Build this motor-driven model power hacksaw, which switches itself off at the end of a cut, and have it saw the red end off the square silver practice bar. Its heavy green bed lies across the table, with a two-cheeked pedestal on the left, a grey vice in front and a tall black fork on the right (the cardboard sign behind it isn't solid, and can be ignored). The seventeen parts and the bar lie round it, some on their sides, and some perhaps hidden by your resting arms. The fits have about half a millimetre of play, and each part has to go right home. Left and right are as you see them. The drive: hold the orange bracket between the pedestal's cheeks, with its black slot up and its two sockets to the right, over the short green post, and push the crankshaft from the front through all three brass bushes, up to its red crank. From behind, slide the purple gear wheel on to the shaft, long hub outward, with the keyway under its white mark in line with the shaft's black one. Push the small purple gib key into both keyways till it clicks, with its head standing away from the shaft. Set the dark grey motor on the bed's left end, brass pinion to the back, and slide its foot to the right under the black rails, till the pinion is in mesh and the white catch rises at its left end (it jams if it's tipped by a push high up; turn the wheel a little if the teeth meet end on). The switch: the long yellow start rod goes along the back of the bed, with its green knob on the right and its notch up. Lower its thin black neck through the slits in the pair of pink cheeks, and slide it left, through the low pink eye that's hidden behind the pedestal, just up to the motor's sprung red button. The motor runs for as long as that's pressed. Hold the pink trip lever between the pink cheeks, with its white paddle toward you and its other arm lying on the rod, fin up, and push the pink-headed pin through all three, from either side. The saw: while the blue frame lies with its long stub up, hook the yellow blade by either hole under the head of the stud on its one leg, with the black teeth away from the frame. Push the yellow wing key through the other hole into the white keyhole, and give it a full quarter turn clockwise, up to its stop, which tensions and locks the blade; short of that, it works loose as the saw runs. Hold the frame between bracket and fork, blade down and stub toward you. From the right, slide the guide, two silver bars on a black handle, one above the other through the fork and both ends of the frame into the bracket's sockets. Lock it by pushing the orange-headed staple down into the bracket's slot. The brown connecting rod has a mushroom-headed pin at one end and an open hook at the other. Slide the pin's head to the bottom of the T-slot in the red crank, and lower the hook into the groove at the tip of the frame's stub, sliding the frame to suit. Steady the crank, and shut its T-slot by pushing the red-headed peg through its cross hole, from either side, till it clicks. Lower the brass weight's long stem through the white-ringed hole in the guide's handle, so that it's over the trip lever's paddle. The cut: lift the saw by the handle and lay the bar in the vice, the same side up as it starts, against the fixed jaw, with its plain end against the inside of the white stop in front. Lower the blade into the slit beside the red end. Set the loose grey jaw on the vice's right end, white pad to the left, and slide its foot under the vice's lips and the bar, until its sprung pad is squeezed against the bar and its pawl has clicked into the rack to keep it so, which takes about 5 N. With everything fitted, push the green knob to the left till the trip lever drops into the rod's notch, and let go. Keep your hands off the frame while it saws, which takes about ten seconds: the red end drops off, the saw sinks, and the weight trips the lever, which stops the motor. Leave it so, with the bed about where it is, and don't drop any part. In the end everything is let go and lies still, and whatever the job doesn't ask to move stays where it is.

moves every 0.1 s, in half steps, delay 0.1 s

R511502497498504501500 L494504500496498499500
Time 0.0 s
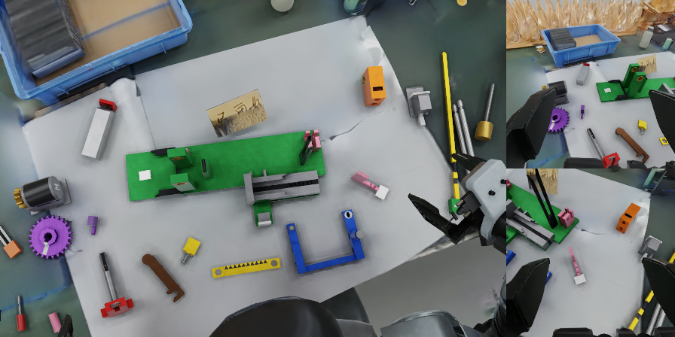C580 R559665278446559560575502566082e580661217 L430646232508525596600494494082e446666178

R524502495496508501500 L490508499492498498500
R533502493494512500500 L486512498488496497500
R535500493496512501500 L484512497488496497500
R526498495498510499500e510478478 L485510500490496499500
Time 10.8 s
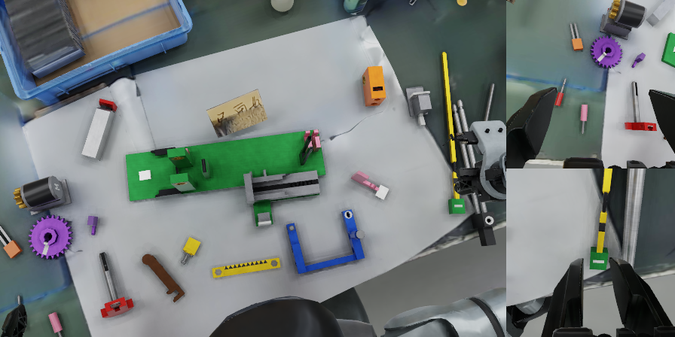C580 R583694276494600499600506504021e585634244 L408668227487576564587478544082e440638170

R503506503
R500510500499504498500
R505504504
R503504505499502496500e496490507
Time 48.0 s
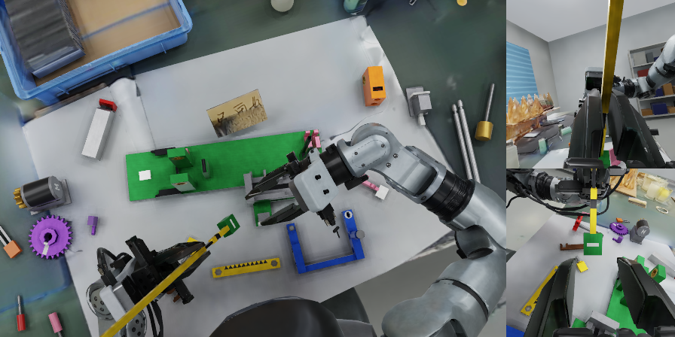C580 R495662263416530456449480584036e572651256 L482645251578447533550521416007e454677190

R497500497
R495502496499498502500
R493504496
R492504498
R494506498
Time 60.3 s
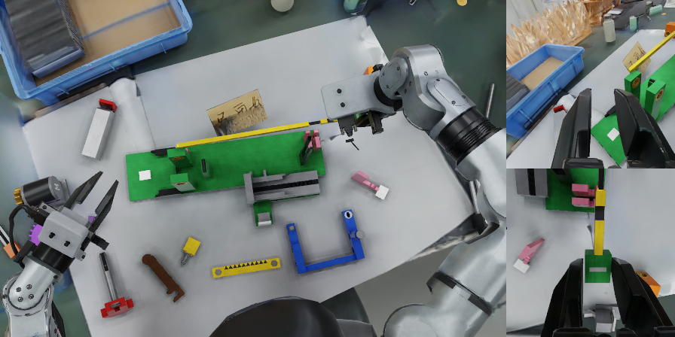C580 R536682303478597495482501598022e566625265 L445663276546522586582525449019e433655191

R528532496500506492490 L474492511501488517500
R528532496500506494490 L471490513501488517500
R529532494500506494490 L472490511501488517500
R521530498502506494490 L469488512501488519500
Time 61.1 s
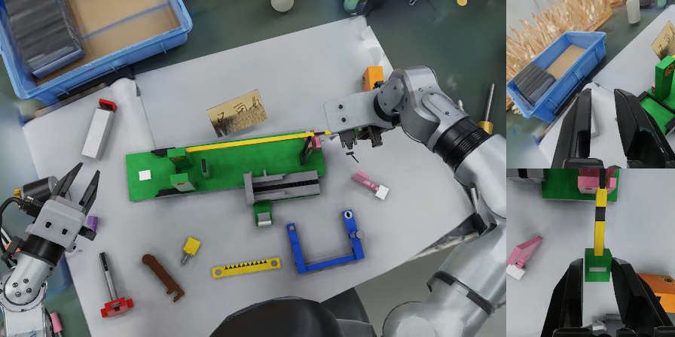C580 R539692301481598495484502599022e567629265 L438663280531530590583538459019e432651192

R512510508 L475490507502490515500
R512504508 L479490508502490515500
R513500506 L479488508502492513500
R513500506 L479488507502492513500
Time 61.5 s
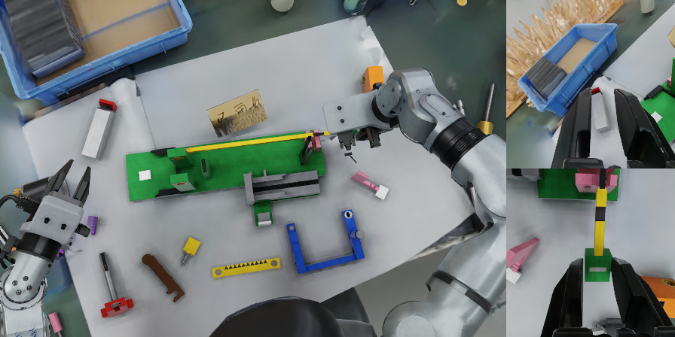C580 R539694301481598495484502599022e567630265 L434662281523533592582544464019e431650192

R513500506 L480490505502494513500
R513500506 L480490505503494511500
R513500506 L482490505503494511500
R513500506 L482488505503494511500
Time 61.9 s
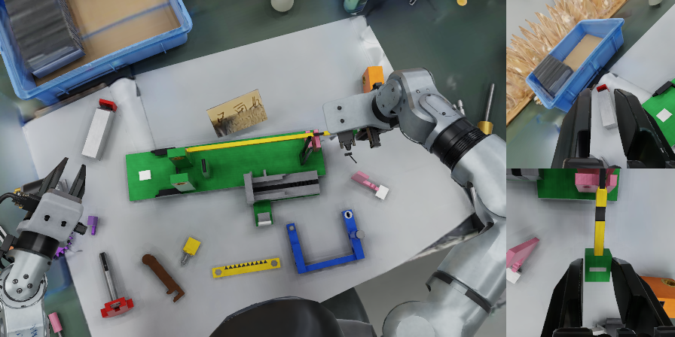C580 R539694301481598495484502599022e567630265 L433662281519533592581548466019e431650193

R511500505 L486488504502494509500
R508498502 L486490504502496509500
R506498502 L486492504504496509500
L484492504504494509500e501506502
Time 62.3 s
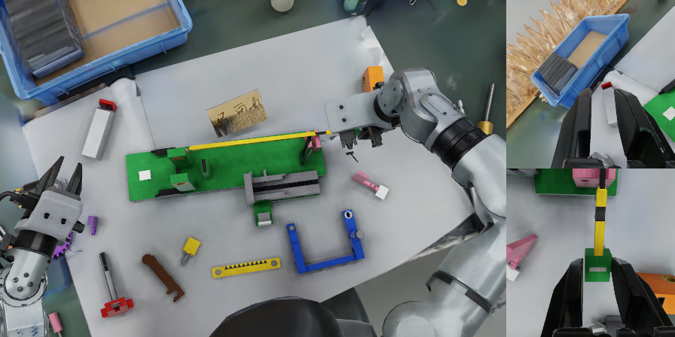C580 R540694301481598496485502599022e567630265 L431662282516534593580550467019e431649193

L484492504504494509500
L484492504504494509500
L484488506505494512500
L484490506505494510500
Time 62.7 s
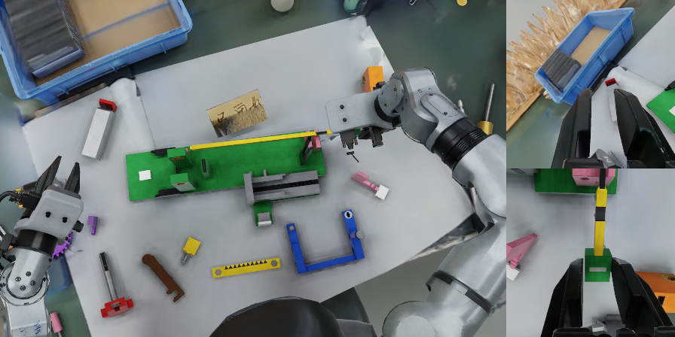C580 R540694301482598496485501599022e567630265 L430663282512534593579553470019e431650193

L484494504504496509500
L487492502502496507500
L489490503502498507500
L493488502503498505500
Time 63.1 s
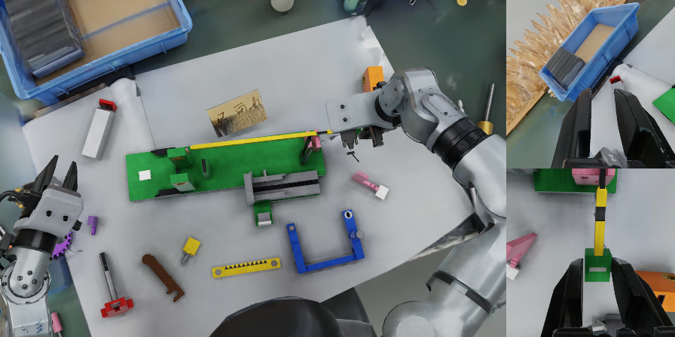C580 R540694301482598496485501599022e567630265 L429664283510534593579555471019e431650194

L493488502503498505500
L491488502503498505500
L491488502
L493488502
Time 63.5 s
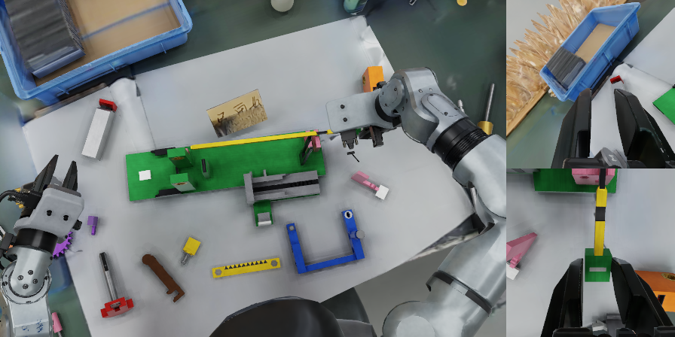C580 R540694302482598496485501599022e567630265 L429664283510534593579555471019e431650194

L493488502
L491488502
L493488502
L493488502
L493488502
L493488502
L493488502
L494490500
L494492500
L496494501
L496496499
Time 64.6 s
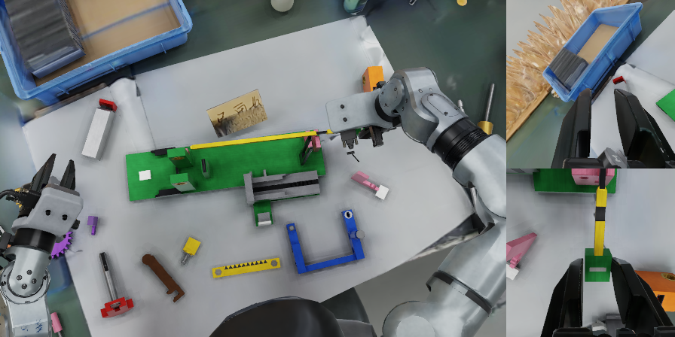C580 R540694302482598496485501599022e567630265 L428663283509534594578556472019e431650194

L496496499
L498496499
hold
hold
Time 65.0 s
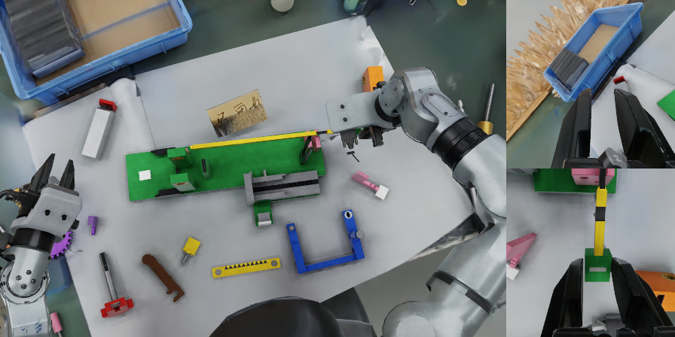C580 R540694302482598496485501599022e567630265 L428663283509534594578556472019e431650194

R496502501499500504490
R494506500500500508490
R493508502499498512490
R490508499499498512490
R491502502500500508490
R492502498498500506490
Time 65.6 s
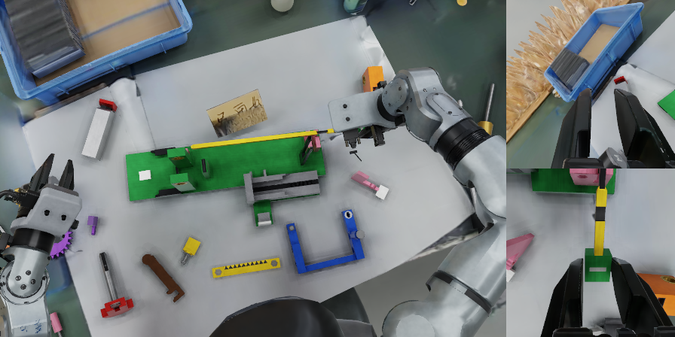C580 R540695302478597496484501599022e567631265 L428662283509534594578557472019e431650194

R494502498
R494502498
R495502496
R495502496
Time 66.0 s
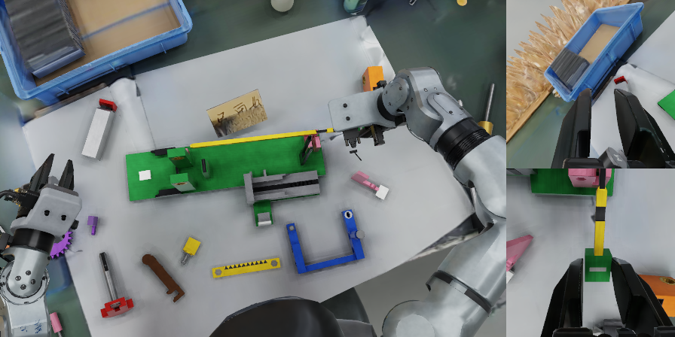C580 R540695302477597496484500599022e567631265 L428662283509534594578557472019e431650194

R495502496
R495502496
R495502496
R495502496
R497502497
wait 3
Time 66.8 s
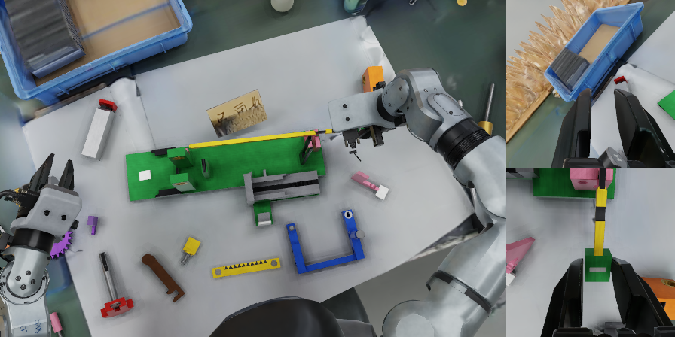C580 R539695302476597495484501599022e567631265 L428662283509534594578557472019e431650194

hold
R498502499
R498504501
R498506501
R499506502
R500506500
R500508500
